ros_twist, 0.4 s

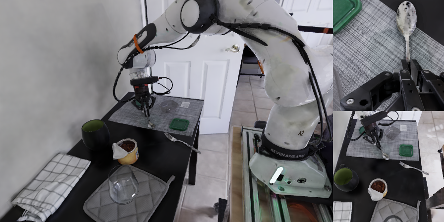R 547 -223 26, -34 46 -82, 79 61 1, 9. Camera 184 503 559, 28 -79 -54, -95 -31 -4

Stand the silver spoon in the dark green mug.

twist: {linear: {x: 0.001, y: -0.001, z: 0.069}, angular: {x: 0.00, y: 0.00, z: 0.00}}
gripper: {position: 0.000}
